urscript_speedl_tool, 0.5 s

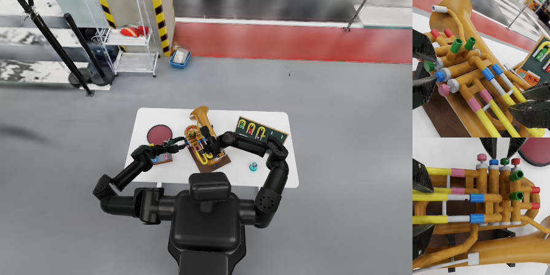R -4 1268 583, -17 93 33, 89 0 46, 46. L -152 1282 648, 63 57 52, 12 60 -79, 24. Camera 1415, -1 88 47, 100 1 0

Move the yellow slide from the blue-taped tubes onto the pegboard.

speedl(in_tool([-0.010, 0.000, -0.004, 0.00, 0.00, 0.00]), a=5) # right
rq_move(170) # right
speedl(in_tool([0.000, 0.000, 0.000, 0.00, 0.00, 0.00]), a=5) # left
rq_move(193) # left
